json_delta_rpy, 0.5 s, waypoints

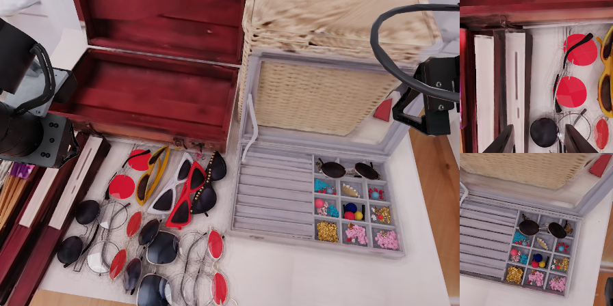R 276 -313 309, 46 5 -89, 10 -100 0, 98. L 308 178 158, 37 -7 -93, -19 -98 0, 33. Camera 72 -54 552, 50 -6 -86, -2 -100 6

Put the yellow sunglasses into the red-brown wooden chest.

{"left": {"position": {"x": 17.4, "y": -84.2, "z": -69.0}, "rotation": {"roll": 0.3, "pitch": 2.2, "yaw": -5.8}, "grip": 0.33}}
